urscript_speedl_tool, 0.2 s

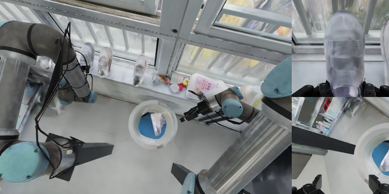R 210 927 139, -74 60 -30, 43 77 47, 88. L -424 1028 525, 15 73 67, 97 3 -25, 52. Camera 1097, 0 96 27, 100 0 0

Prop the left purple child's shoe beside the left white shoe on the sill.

speedl(in_tool([0.000, 0.000, 0.000, 0.00, 0.00, 0.00]), a=5) # right
rq_move(0) # right
speedl(in_tool([0.004, -0.001, -0.016, 0.00, 0.00, 0.00]), a=5) # left
rq_move(1) # left
